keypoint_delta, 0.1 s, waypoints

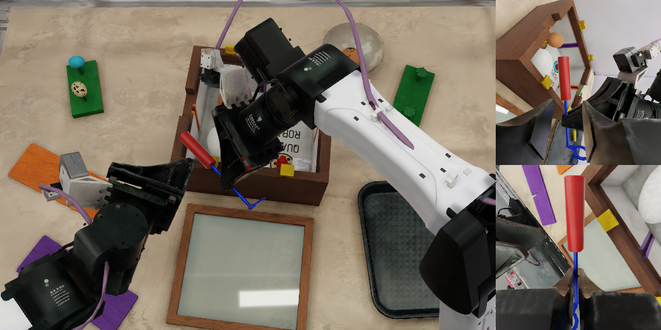R -32 679 273, -63 76 -14, 61 60 52, 4. L -103 652 270, 17 34 93, 35 -90 26, 36. Camera 855, 0 92 40, 100 0 0

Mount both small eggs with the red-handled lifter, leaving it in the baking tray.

R510492495504504505498498500 L428489483537508487514509494
